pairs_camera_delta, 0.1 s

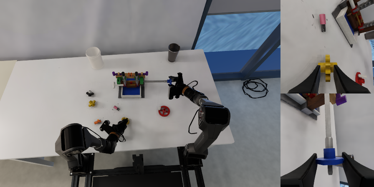R 190 -76 1003, -48 -45 75, -1 -85 -52, 46. L -104 178 982, 25 -38 89, 56 -69 -45, 25. Camera 979, -3 -49 -87

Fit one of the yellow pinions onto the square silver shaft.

R: position x=+0 y=+0 z=+0 grip=-46 | L: position x=+1 y=-1 z=+0 rotation rx=+0.2 ry=+0.4 rz=-0.4 grip=+1
